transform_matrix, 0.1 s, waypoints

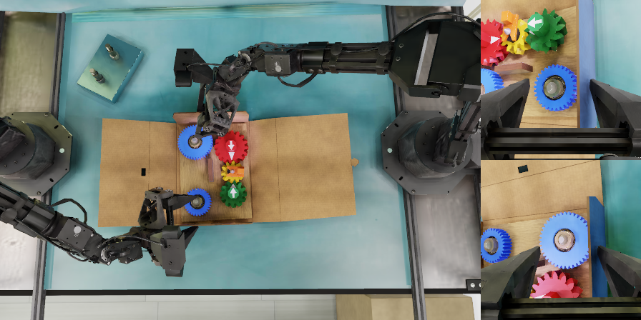R 59 54 91, -33 53 -78, 92 1 -39, 61. L -144 75 76, 31 -63 -71, -92 -2 -38, 64. Camera -160 -29 823, 18 0 -98, 0 -100 0
right matrix: 0.201 0.922 -0.332 0.059 0.849 0.005 0.528 0.054 0.489 -0.388 -0.781 0.091; gripper: 0.061
left matrix: -0.227 -0.923 0.311 -0.144 -0.772 -0.024 -0.635 0.075 0.593 -0.385 -0.707 0.076; gripper: 0.064

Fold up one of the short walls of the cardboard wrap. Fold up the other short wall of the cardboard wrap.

right matrix: 0.191 0.925 -0.330 0.048 0.835 0.023 0.550 0.059 0.516 -0.380 -0.768 0.105
left matrix: -0.221 -0.924 0.313 -0.142 -0.772 -0.030 -0.635 0.074 0.596 -0.382 -0.707 0.077
